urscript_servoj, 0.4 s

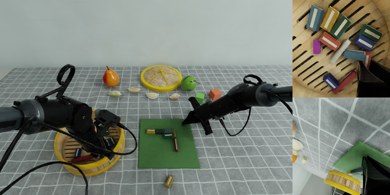R joints 6 117 -66 53 46 33, 382 -130 19, 10 60 -79, -89 -30 -34, 0. L joints -26 92 -48 -1 44 7, 256 172 32, 7 -4 -100, -56 -83 -1, 15. Camera 4 27 507, 73 -1 -68, -1 -100 0
servoj([0.0976, 2.0384, -1.1522, 0.9191, 0.8055, 0.5778]) # right
rq_move(255) # right
servoj([-0.4584, 1.5973, -0.8404, -0.0144, 0.7645, 0.1307]) # left
rq_move(218) # left

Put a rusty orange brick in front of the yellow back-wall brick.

servoj([-0.4825, 1.5526, -0.9125, -0.0063, 0.8805, 0.0658]) # left
rq_move(232) # left
